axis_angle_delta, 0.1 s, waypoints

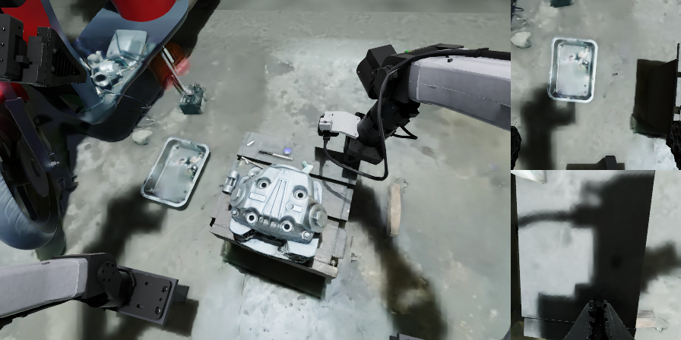R 360 -104 326, -8 24 -97, 99 -9 -10, 6. L 271 359 620, 47 0 -88, 0 -100 0, 94. Camera 56 -19 849, 41 20 -89, 21 -97 -12

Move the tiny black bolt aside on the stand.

right position: 0.0 0.2 0.1; rotation: 0.22 -0.86 0.46 0.7; gripper: 1.9
left position: 0.0 0.0 0.0
